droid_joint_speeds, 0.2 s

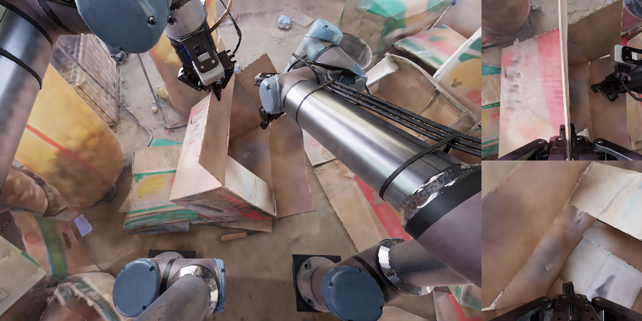R joints -67 -100 -103 -70 117 -12, 483 -59 380, -21 40 -89, -52 72 45, 0. L joints -89 -82 -90 -97 79 184, 435 78 570, 0 -19 -98, -3 -98 19, 5. Camera 82 0 945, 42 3 -91, 3 -100 -1

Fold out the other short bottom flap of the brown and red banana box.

[-0.06, -0.10, 0.00, -0.17, 0.28, -0.20, 1.00, 0.00, 0.00, 0.00, 0.00, 0.00, 0.00, 1.00]
